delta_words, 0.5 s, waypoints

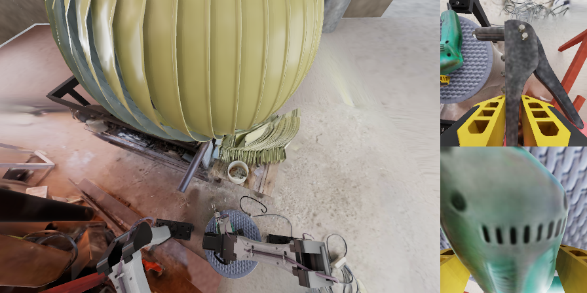R -2 833 -59, 0 100 1, 95 -1 31, 93. L -84 719 -274, 48 88 -1, -3 1 -100, 16. Camera 887, -5 87 49, 100 6 0

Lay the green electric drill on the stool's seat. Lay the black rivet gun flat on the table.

R right 9 up 70 away 1 cw 1 open 1 L right 2 up 6 near 3 tipnear 1 tipright 1 close 16
